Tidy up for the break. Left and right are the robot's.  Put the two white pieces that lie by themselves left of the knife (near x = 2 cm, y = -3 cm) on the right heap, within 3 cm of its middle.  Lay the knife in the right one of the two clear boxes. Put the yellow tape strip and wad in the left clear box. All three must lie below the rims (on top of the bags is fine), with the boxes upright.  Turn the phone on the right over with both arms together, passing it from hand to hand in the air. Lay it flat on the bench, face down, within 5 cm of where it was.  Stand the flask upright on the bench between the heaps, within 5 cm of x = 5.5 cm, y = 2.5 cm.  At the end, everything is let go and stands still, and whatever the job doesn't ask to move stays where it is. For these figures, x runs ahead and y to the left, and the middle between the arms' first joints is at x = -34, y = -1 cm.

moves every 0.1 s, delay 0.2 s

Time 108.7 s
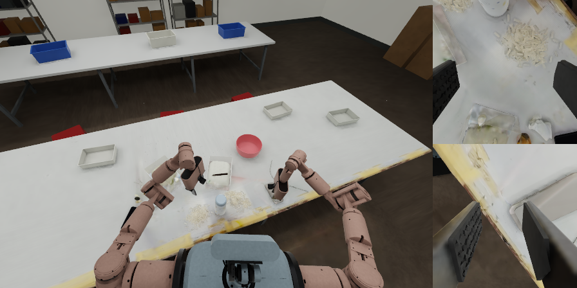C550 R593768373500600500519500598033e648706335 L479739370512599494456500410082e424703351

hold
hold
hold
hold
hold
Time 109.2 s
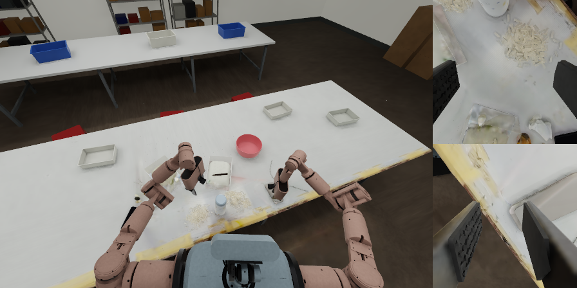C550 R593768373500600500519500598033e648706335 L479739370512599494456500410082e424703351

hold
hold
hold
hold
hold
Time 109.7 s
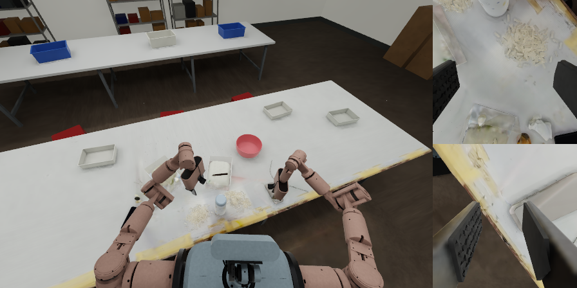C550 R593768373500600500519500598033e648706335 L479739370512599494455500410082e424703351

done
